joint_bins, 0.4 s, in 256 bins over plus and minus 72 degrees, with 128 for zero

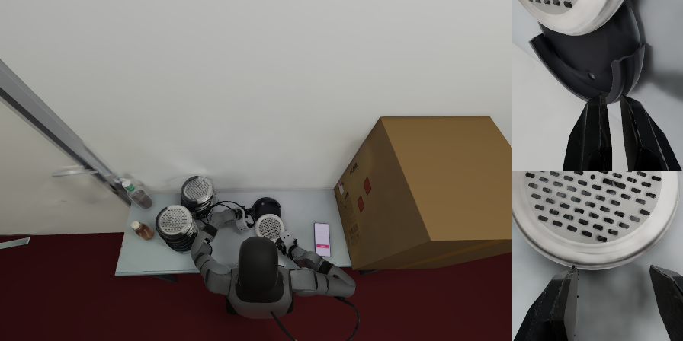R joints -4 -60 34 -42 58 38 -25, 201 -110 32, 57 36 -74, 56 -83 3, 50. L joints -47 42 -33 14 62 -43 -32, 340 42 52, 40 -57 -72, -5 77 -64, 10. Camera -81 24 1197, 50 0 -87, 1 -100 1

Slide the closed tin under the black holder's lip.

137 145 138 127 120 126 106 160 128 128 128 127 128 128 127 29
